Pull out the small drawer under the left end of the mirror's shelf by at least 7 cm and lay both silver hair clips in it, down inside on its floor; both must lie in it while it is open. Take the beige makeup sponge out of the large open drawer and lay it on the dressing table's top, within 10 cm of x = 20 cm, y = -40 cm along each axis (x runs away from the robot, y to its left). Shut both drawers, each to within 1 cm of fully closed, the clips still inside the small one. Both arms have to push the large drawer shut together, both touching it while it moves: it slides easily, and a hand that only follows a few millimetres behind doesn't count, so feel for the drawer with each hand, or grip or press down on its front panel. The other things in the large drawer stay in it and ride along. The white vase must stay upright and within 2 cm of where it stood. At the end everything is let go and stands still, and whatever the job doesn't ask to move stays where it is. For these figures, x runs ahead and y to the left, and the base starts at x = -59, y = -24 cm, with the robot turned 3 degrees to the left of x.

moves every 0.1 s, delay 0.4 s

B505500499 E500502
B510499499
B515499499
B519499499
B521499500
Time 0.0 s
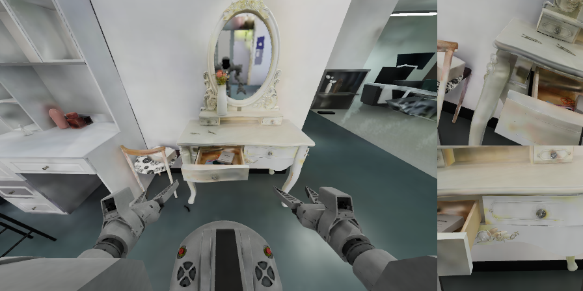C533 R570608333500539592600504498119e548562173 L442606336502536593595469510119e456562173 E500533

B521499499
B522498499
B522498499
B522498499
B522497499
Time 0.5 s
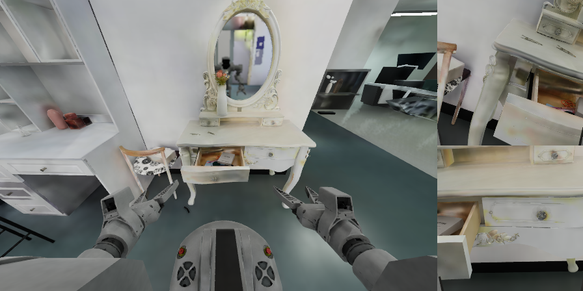C534 R571607332500539592600504499119e549562172 L443605335502536593595469510119e457562171 E500533

B522497499
B522497498
B522497498
B522497499
B522497499
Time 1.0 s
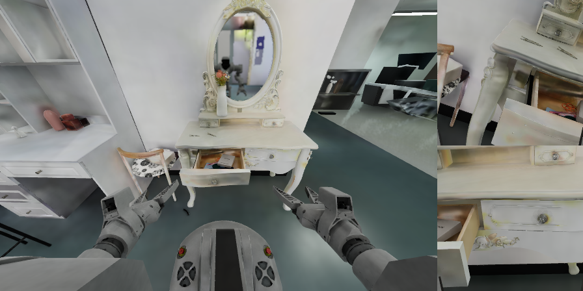C533 R570606340500539592600504499119e549560179 L443604341501536593595469510119e457561178 E500533

B521497499
B521497498
B521497498
B522497498
B522497499
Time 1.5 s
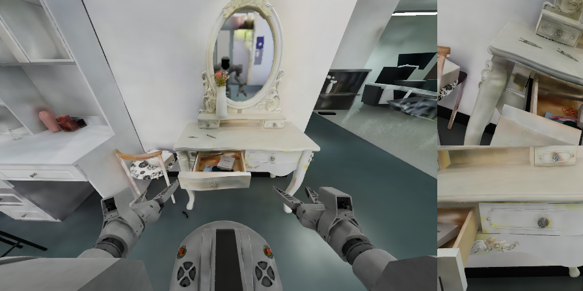C533 R573610330500539592600504498119e550564170 L445608333502536593595469510119e458565170 E500533

B522497499
B522497499
B522497499
B522497499
B522496498
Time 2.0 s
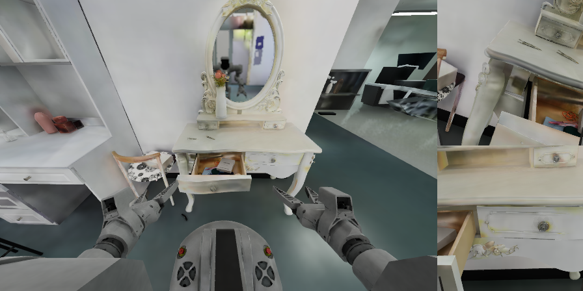C533 R570605334498539592600504500119e551559173 L442603334500536593594469512119e459560171 E500533

B522496498
B522496498
B522497499
B522497499
B522497499
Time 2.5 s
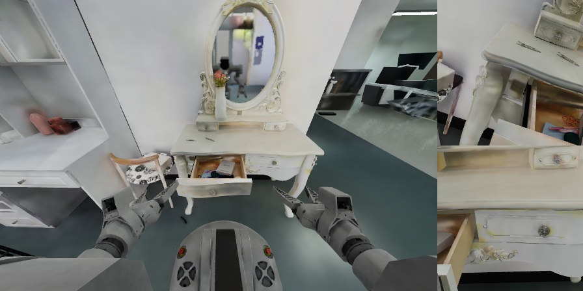C532 R570604335499539592600504500119e550559174 L442602336501536593595469511119e458559173 E500533

B522497499
B522497498
B522497498
B522497499
B522497499
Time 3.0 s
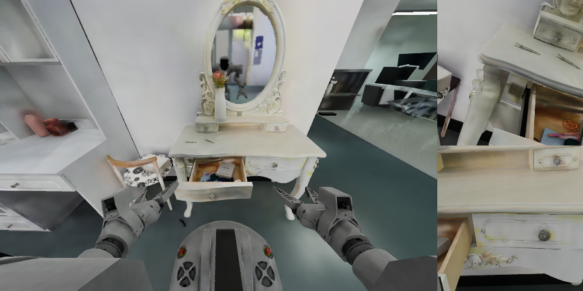C533 R570606331500539592600504499119e549560170 L442604333502536593595469510119e457560170 E500533

B521497499
B521497498
B521497498
B522497499
B522497499
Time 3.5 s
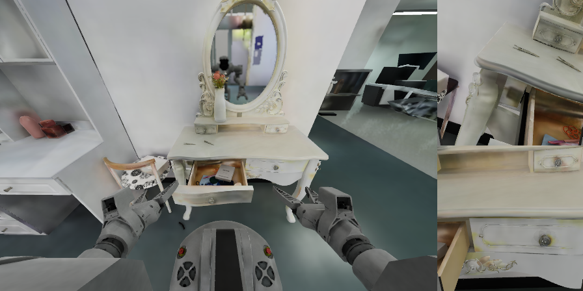C533 R569607333500539592600504499119e548561172 L442605335502536593595469510119e456562172 E500533

B522497499
B522496499
B522496498
B522496498
B522497499
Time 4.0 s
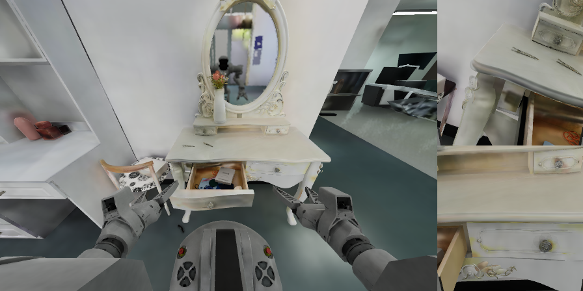C533 R571606334498539592600504500119e552560173 L443604334500536593594469512119e460560171 E500533

B522497499
B517497499
B512497499
B507498499
hold
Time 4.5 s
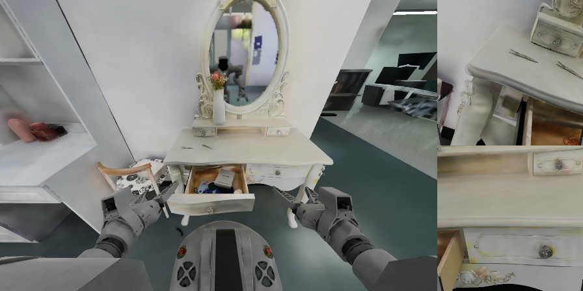C533 R569610335500539592600504498119e546565175 L441608338502536593595469510119e455565174 E500533

hold
hold
hold
R495501503498494497460 L502501496499501498460
R490502505496489493460 L504502492499502497460
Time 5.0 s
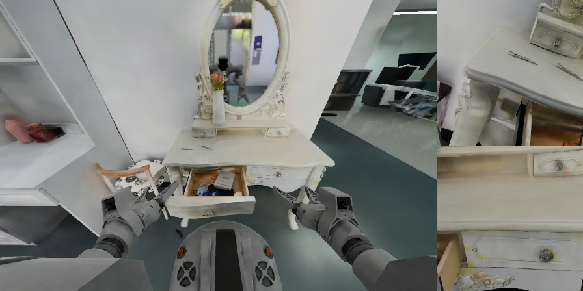C534 R571606331500539592600504499119e550561170 L444604332501536593595469510119e458561169 E500533

R483501510494482490460 L506504487498503495460e483483490
R480502513492477488484 L507505484497503493477e477479488
R476500515492475487492 L510507480496505493486
R476499516492475487500 L511508478496505491500
R477499517492475486500 L513511478496505490500e481477492
R479499517492475485500 L513514479495506489500e472479493
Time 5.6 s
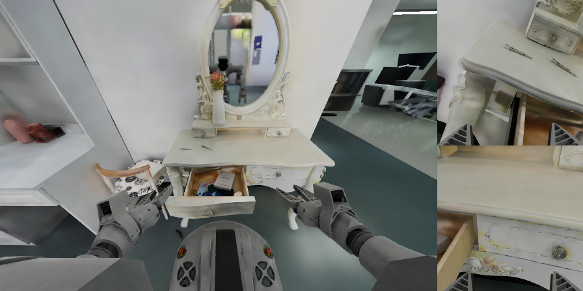C534 R568609332488547587598493517062e563571177 L445605329506538592593464508059e455557167 E500533

R481499517492475485500 L515515482495507490500
R484499518493475485500 L518516484495506490500
R485500517493475485500e560456588 L518517488495506490500e475498502
R486501516492476484500e551443586 L519518490496506489500e471503505
R488498520493476484500 L520520491496507490500
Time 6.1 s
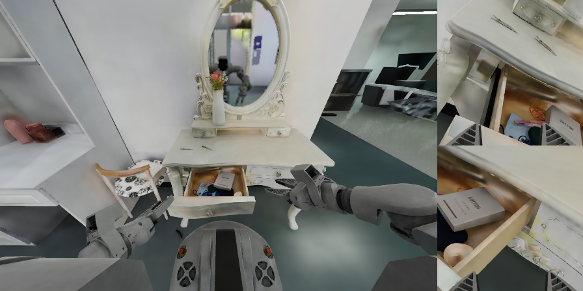C534 R556611338466566567578480560058e601587214 L451610319522542588586449503051e446548163 E500533

R490493525495476484500 L519519492495506489500
R490489528496476485500 L520519495495506489500
R487488529494473484500e490458582 L521520496496506489500
R485487533493470482500e477461588 L520519497497506489500
R482487533492466480500e466459593 L521519496496506489500
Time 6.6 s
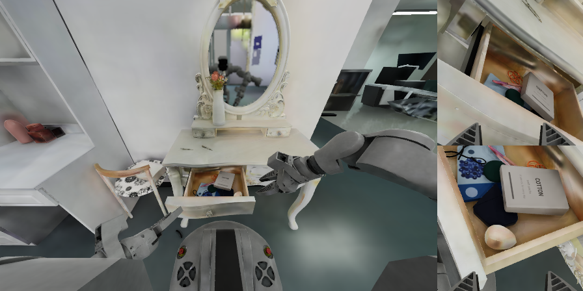C534 R546617341461585535539481590058e625569256 L461619313539543581575433499051e435549165 E500533

R481487533491463478500e459439596 L520517497496506490500
R482487533491461476500e452421594 L518515497497506491500
R486487535492462476500e444409587 L515512498498504493500
R490485537494463476500e434404577 L513511498498503494500
R493483535496470480500e437416558 L510507499498503494500
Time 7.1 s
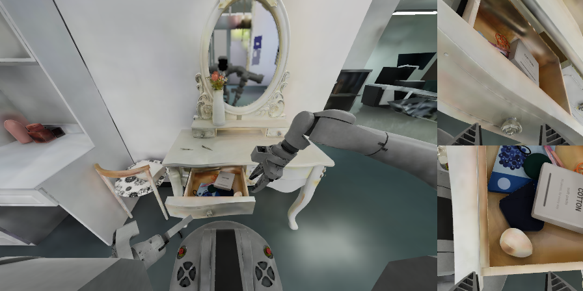C534 R538620346467594510504490599058e621555283 L470629311555540573560420499051e428559171 E500533

R493481533499478486500e444435538 L508505499498503495500
R490482522502489495500 L505502500
R494492506501496499500 L503500500
L502499500
R500500498 L502499500
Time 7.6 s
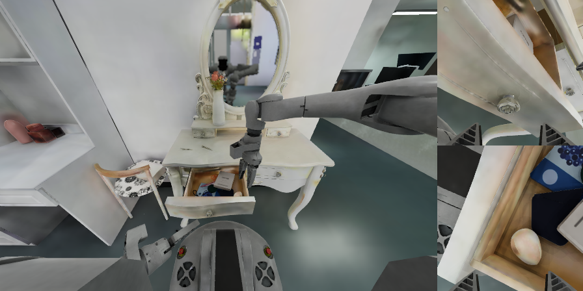C534 R532621354496599485457512590058e601529312 L476635309564537568551414499051e424565177 E500533

R500501497 L502499500
R500501497 L502499499
R500500498 L502499499
hold
hold
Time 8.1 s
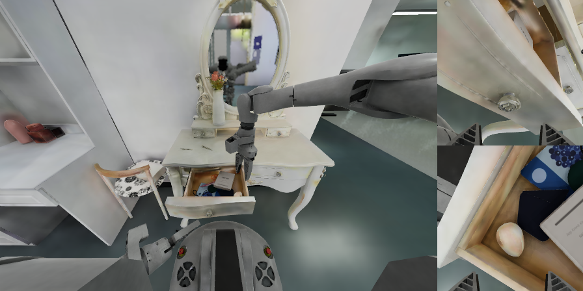C534 R530617358499599487452511587058e594521316 L477636309565537567550413499051e423566178 E500533

hold
R497513497 L504503505
R495526495 L508506510
R493539492 L512509517
R492545492e491511503 L516512521
R494540492e491505503 L516512522
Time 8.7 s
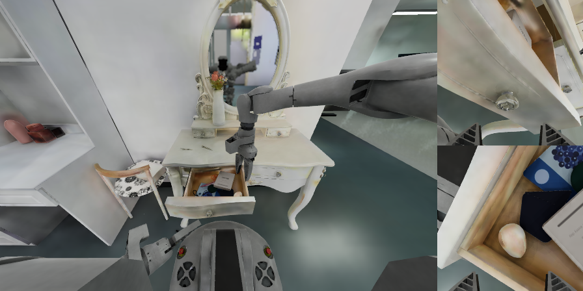C534 R529618357499599486452512587058e594522316 L478636309565536567549413499051e423567179 E500533

R495527497 L514512522
R497523499 L510509519
R499526497 L507506516
R499524497 L506505513
R499521497e495504501 L505505512
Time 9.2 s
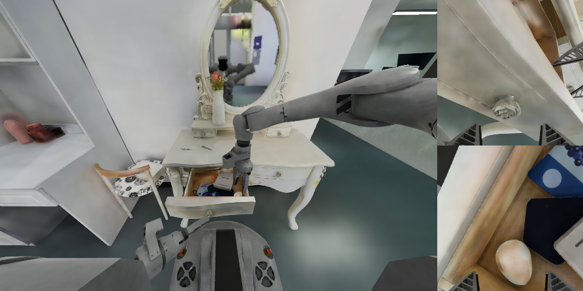C534 R527636354500599486452512587058e591527317 L486641317566536566549413499051e425575184 E500533

R500517499e495501501 L504505511
R498511501 L503504511
R498506502 L500502508
R499504500 L498501505
R499502500 L497501503
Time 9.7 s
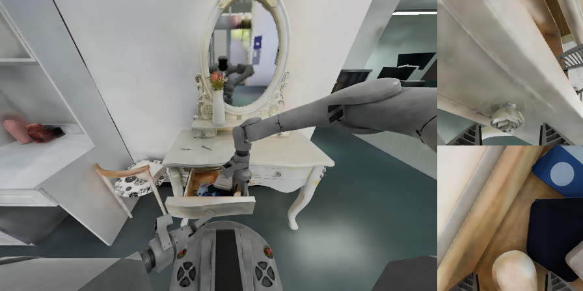C534 R527646352500599485452513587058e589531317 L491644322566536566549413499051e426581189 E500533

L497501503
L497500503
L497500503
L498500502
L499500501
hold
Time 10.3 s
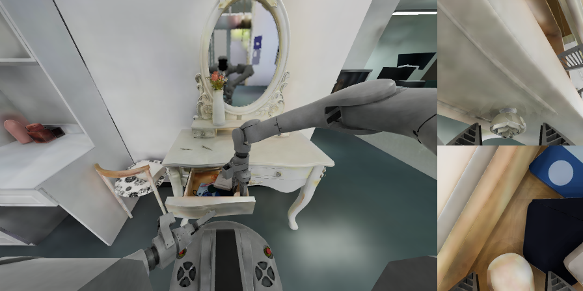C534 R526649352499599486452512587058e589532318 L492645324566536566549413499051e427582191 E500533

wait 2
R500500500500500500495 L500500500500500500495
R500500500500500500495 L500500500500500500495
R500500501500500500494 L500500500500500500494
R500500501500500500494 L500500500500500500494
R500500500500500500494 L500500500500500500494
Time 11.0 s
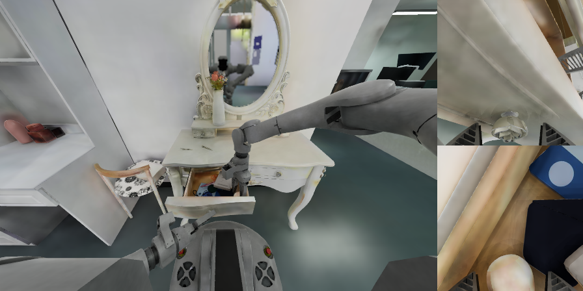C534 R526649352499599486452512587058e589532318 L492645325565536567549413499051e427582191 E500533

R500499500500500500494 L500500500500500500494
R500499500500500500494 L500500500500500500494
R500500500500500500494 L500500500500500500494
R500500500500500500494 L500500500500500500494
R500499500500500500494 L500500500501500500494
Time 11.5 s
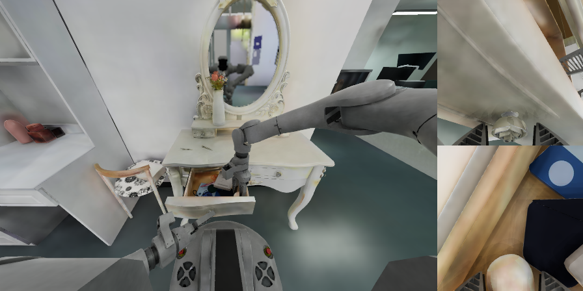C534 R526649352499599486452512587047e589532318 L492645325565536567549413499039e427582191 E500533

R500499500500500500494 L500500500501500500495
R500500500500500500494 L500499500500500500495
R500500500500500500495 L500499500500500500507
R500500500500500500495
R499486502500500500507
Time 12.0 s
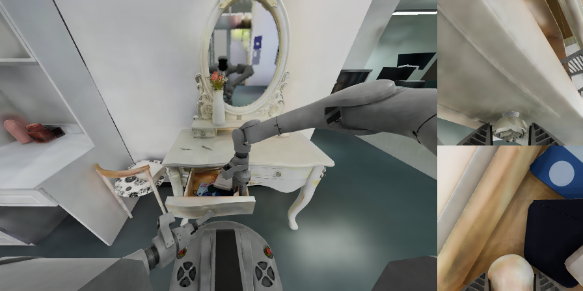C534 R526649352499599486452512587037e589532318 L492645325565536567550413498031e427582191 E500533

R497473504
R494455507501501500500
R494444508501503500500
R497438511503507502500
R500438512505510503500
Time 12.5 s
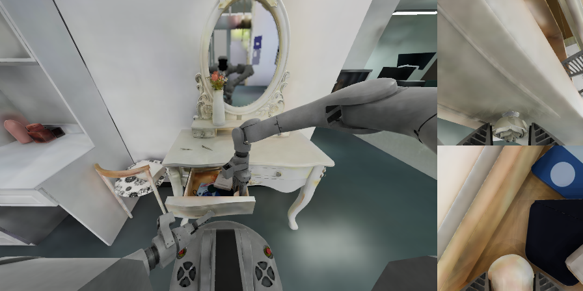C534 R526646352500599486451512587037e589530318 L492645325565536567550413498031e427582191 E500533

R505443522506513503500e511464492
R507447533506514503500e506468493
R511462550507514502500
R512477558506514503500
R516487558505513503500
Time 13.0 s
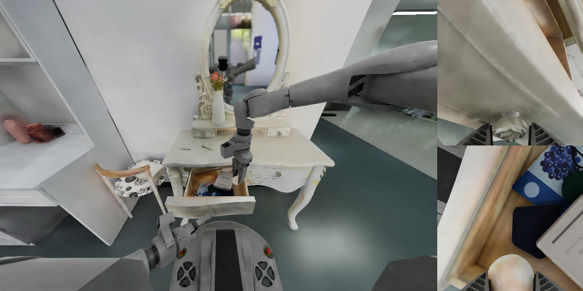C534 R524619356495599490460507591037e592516317 L492645325565536567550413498031e427582191 E500533

R520493556505511503500
R526494552505511503500
R532494549505512503500
R536496544504511503500
R537498540504510503500
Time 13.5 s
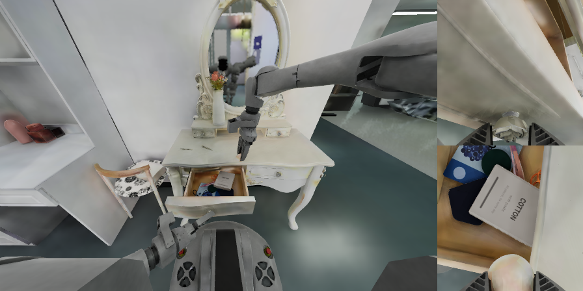C534 R531605382490599502482496598037e592511316 L492645325565536567550413498031e427582191 E500533

R528508531503508502500
R519517524502505501500
R507522515e489512504
R501523509e489511504
R497517504
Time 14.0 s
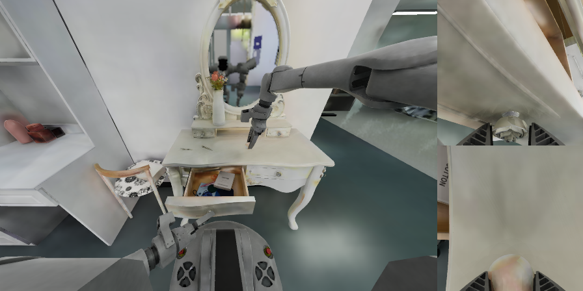C534 R547603405487598513501487599037e591516317 L492645325565536567550413498031e427582191 E500533

R498513501
R499507500
R499503500
hold
hold
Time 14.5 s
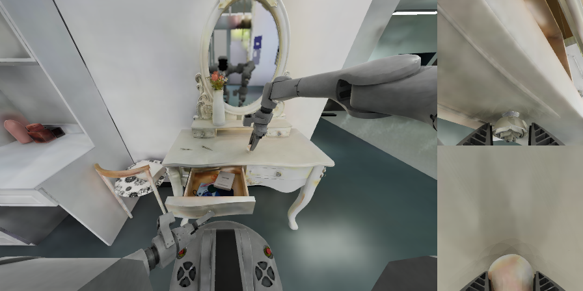C534 R551612411487598515504486599037e588522318 L492645325565536567550413498031e427582191 E500533

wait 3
R500500500500500500516
R500500500500500500516
R500500500500500500510
hold
hold
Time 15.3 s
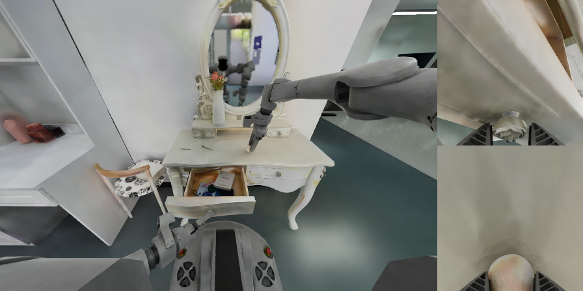C534 R551613411486598514504486599040e588523318 L492645325565536567550413498031e427582191 E500533

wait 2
R502485498
R504470495
R501465475501497500500
R497469456502494500500
R493482444503491501500
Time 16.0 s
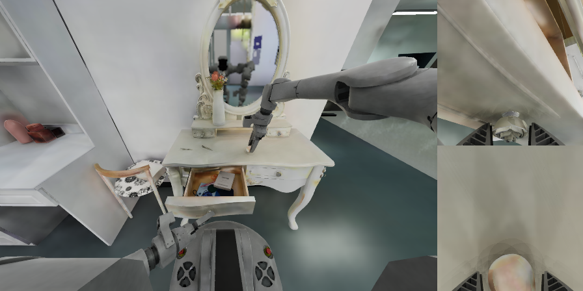C534 R551613411486598514504486599051e588523318 L492645325565536567550413498031e427582190 E500533

R490494440504490501500
R488500436504490500500
R487500436504490500500
R486503437504490500500e531506470
R486505439505489500500e527512472
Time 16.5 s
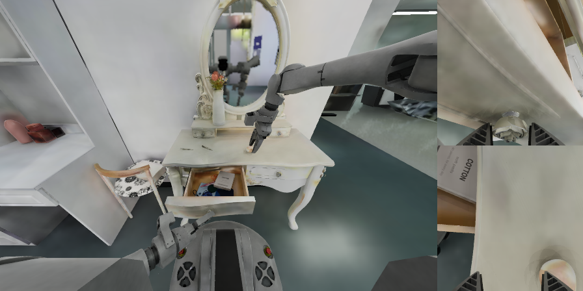C534 R548603392484598515493484598051e604510309 L492645325565536567550413498031e427582190 E500533

R485513439504489501500
R484517440504489500500
R481521444504489500500
R480526446504489500500e507520493
R480531448504489500500e502524500
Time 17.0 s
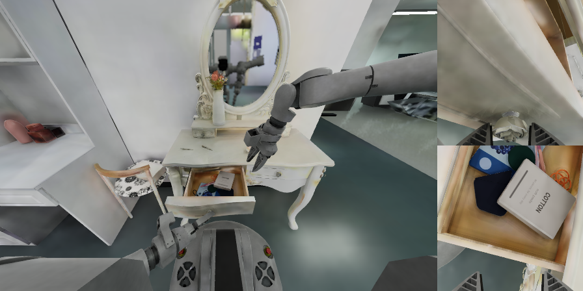C534 R539606359480596518473477594051e620511295 L492645325565536567550413498031e427582190 E500533

R479534448503490500500
R484527459502492500500
R489520470502494499500
R495509486501497499500
R499503495
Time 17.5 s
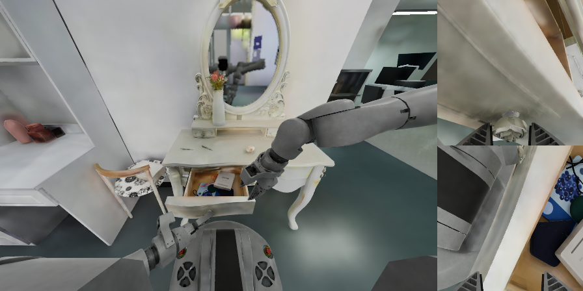C534 R528619331476595520456470585051e624518290 L492645325565536567550413498031e427582190 E500533

R500499502
R500499502
hold
R500498501
hold
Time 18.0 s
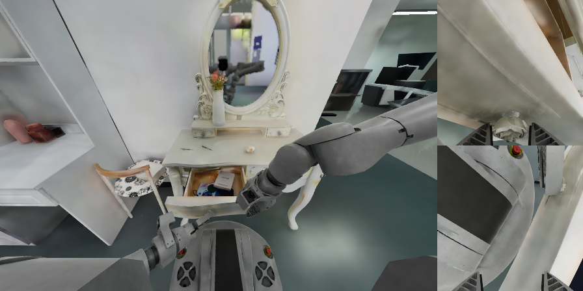C534 R524626321475595520450470581051e622522294 L492645325565536567550413498031e427582190 E500533

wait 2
R501504499502499500460
R501507498504497500460
R499513498505495500467
R498516501507494500492
R497528503511490500500
R496537505514486500500
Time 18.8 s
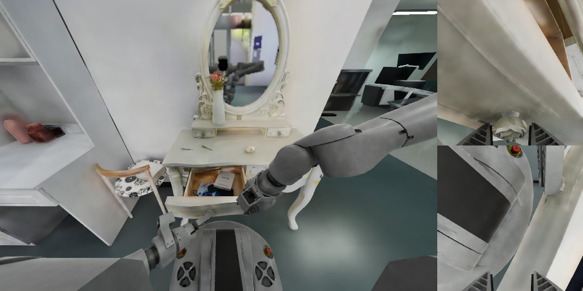C534 R524627321475594521449468580021e622523294 L492645325565536567550413498031e427582190 E500533

R497535507511489500500
R497530509507493500500
R499524509503496500500
R499519508
R498509509
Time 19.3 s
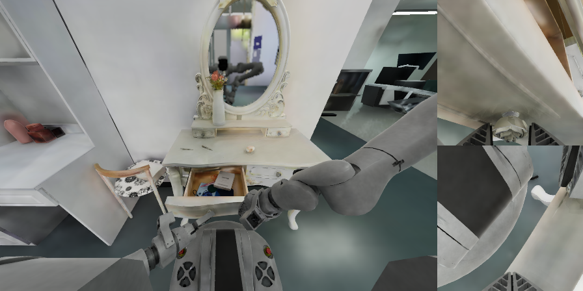C534 R524638323471590532438456566000e621525295 L492645325565536567550413498031e427582190 E500533

R498503508
R498500505
R499499503
R500499503
R500499503
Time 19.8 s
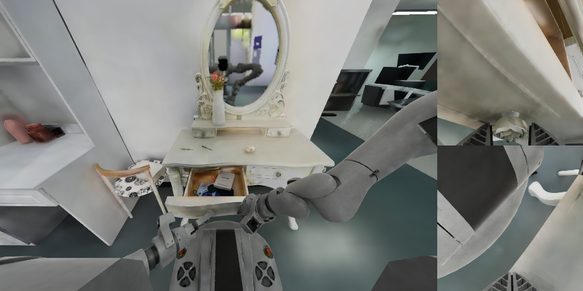C534 R523649328469588536434453559000e618528298 L492645325565536567550413498031e427582191 E500533

R500499503
R500499503
R500499503
R500499503
R500499503
R500499503
R500499503
R500499503
R500499503
R500499510 L500500507
R500499517502500500500 L500500513
R500498528504500499500 L500500523
R501498536505500498500 L501499531
R501497540505500498500 L501499535
R501497541505500499500 L501499536
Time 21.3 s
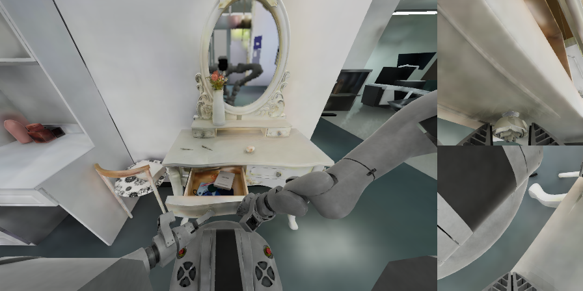C534 R523649330469588535434453559000e618528298 L492645326565536567550413498031e427584192 E500533

R501497541506500499500 L501499537
R501497541506500498500 L501499537
R501497541506500498500 L501499537
R501497541505500499500 L502499537
R501497541505500499500 L502499537
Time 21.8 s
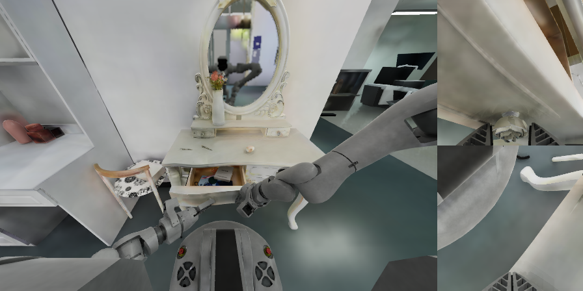C534 R523649345471587540432451555000e615527301 L492645341565536567550413498031e427592205 E500533

R501497541506500498500 L501499536
R501497540505500498500e494507505 L501499536
R500497540504500499500e495507503 L502499536
R501497539 L502499535
R501497538 L502499534
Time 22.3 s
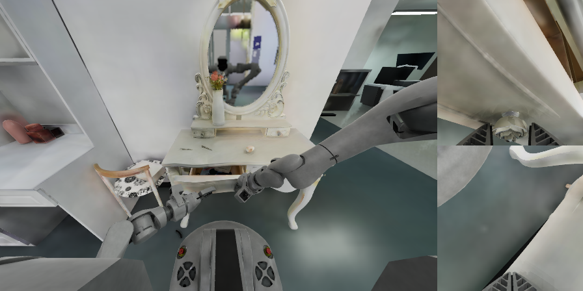C534 R524649363473584546431449552000e612527304 L492644360565536567550413498031e428599222 E500533

R501497533 L502499529
R501497528 L502499525
R500497522 L502499518
R500498517 L501499513
R500498510 L501500507
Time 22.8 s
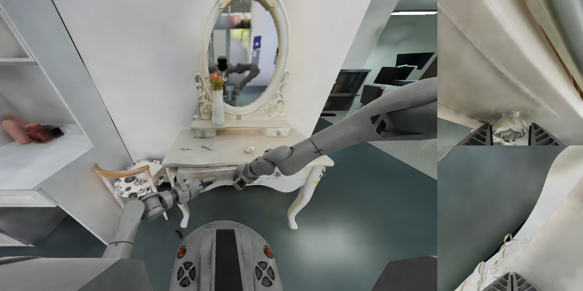C534 R524649380474583549430449550000e608529307 L492644377565536567549413498031e428601238 E500533

R500498506 L502500502
R500498503 L502500500
R500498503
R500498503 L502500500
R500498503 L502500500
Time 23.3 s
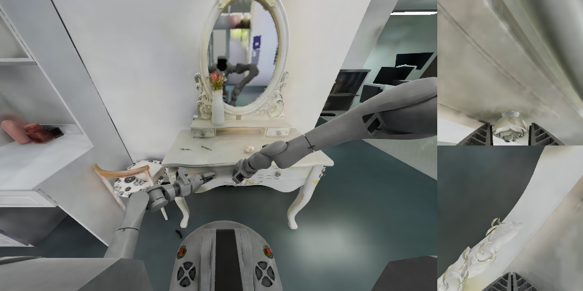C534 R524648387474583550430449550000e606529308 L492644384565536567550413499031e428601245 E500533

R500498503 L502500499
R500498502 L502500499
R500499502
R500499502
R500499502
R500499502
R500499502
R500499502
R500499501
R500499501
R500499502
R500498486 L501500499500500500519
R500497471 L501500499500500500519
R502495448495502501500 L491496490499500500511
R504490437492504502500 L481492481
R508487432488506502500 L470482473499500503500
R510485431486508502500 L465473469499500505500
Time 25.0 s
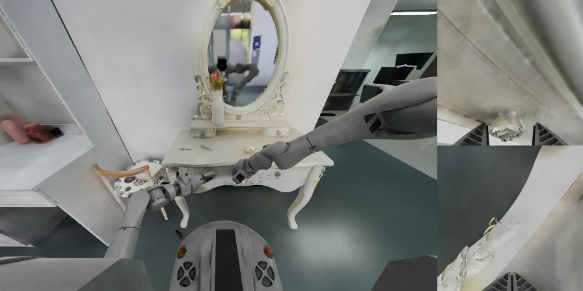C534 R524647385474582551431448549000e608529307 L493643384565536567550413498043e428601245 E500533

R510482433486508502500e524499475 L468462475499501509500e479491484
R508481433486508503500e524503472 L472456482498502512500e473488498
R509483434486508503500 L467453493498502515500
R508483435486508503500 L467450502499502516500
R505486450490506502500 L466451520500501516500e438455536
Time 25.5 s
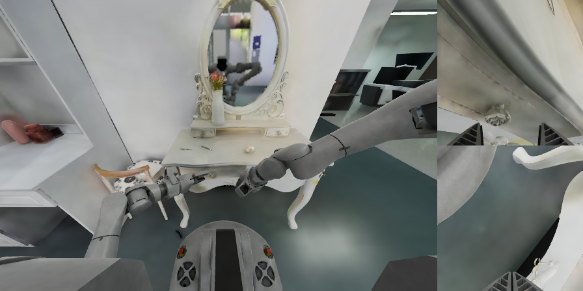C534 R526642358475588540437454562000e616524301 L483634375564537567551414498048e426600238 E500533

R504490463493504502500 L467455535500500516500e435440545
R502495479495502501500 L465463545499499516500
R502499489 L467465551500499514500
R500500494 L474469544501499510500e476446542
R500501494 L480474534501499507500e481451528
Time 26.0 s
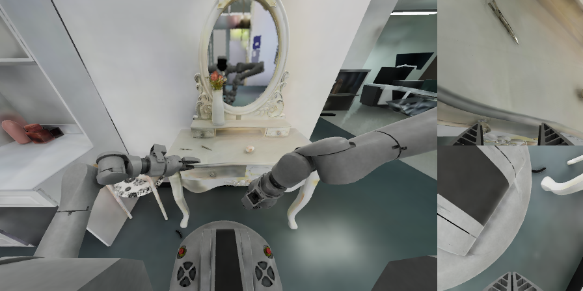C534 R529634328475594524448466579000e625525289 L472609372559552562568426497048e406589246 E500533

R500501494 L484485520501498504500
R500501494 L490490510
R500501495 L496497503
R500501497 L496499503
R500501498 L497499503
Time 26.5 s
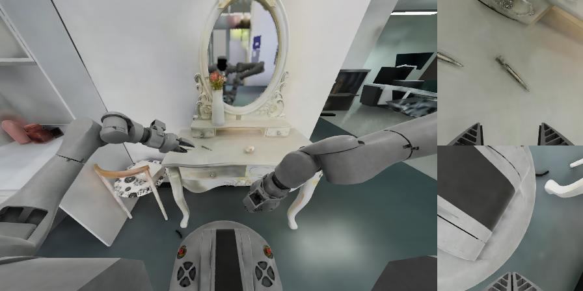C534 R530632324475594521450468581000e627525286 L461596391548564560581442497048e390563269 E500533

R500501498 L497499503
L497499502
L498500501
hold
hold
B507498500
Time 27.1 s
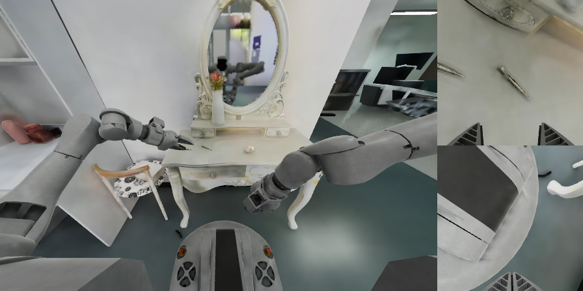C534 R530632323475595521450469581000e627525287 L460595392547564560581442497048e389561270 E500533

B512498500
B516498500
B520498500
B521497500
B521497500
B521497500
B521497500
B522497500
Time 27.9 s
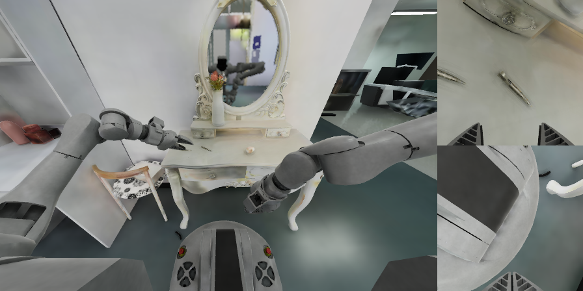C533 R530637326475595520450469581000e626529290 L459599395547564561582442498048e389565273 E500533

B522497500
B522497500
B522497500
B522497500
B521497500
